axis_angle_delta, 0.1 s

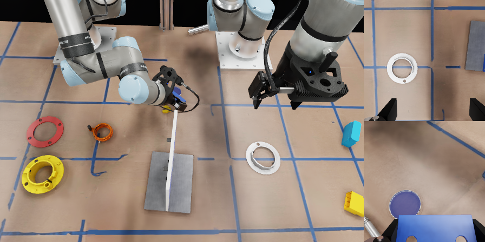R 315 44 50, -46 43 -78, 69 73 -1, 85. L 549 264 354, 7 0 -100, 0 -100 0, 88. Camera 850 11 814, -49 6 -87, 2 100 6

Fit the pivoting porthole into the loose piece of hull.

right position: 0.2 0.0 0.6; rotation: 0.13 -0.95 -0.27 0.2; gripper: 4.4
